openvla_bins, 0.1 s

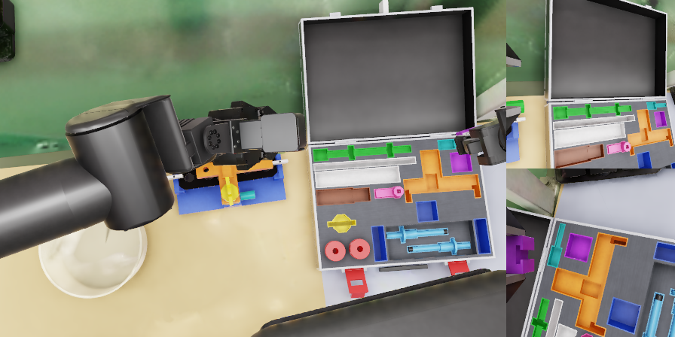R 361 -47 761, 3 -5 100, -95 31 4, 34. L 27 -56 731, 53 -12 84, 8 99 8, 37. Camera 904, 0 -15 -99

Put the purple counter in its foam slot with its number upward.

131 131 134 121 127 136 0 127 129 132 120 120 127 85
